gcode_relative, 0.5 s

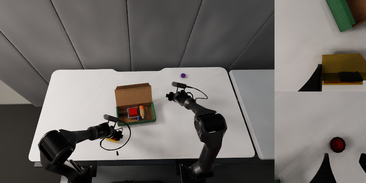R 442 -258 76, 49 -12 -87, -24 -97 0, 57. L 212 142 54, 22 -6 -97, -29 -96 -1, 69. Camera -46 5 1025, 49 -1 -87, 0 -100 1

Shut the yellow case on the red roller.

T1 G91 G1 X0.0 Y0.0 Z0.0 A0.0 B0.0 C0.0 S57.8
T2 G91 G1 X-4.2 Y3.0 Z-2.2 A-1.8 B-7.1 C0.0 S62.4
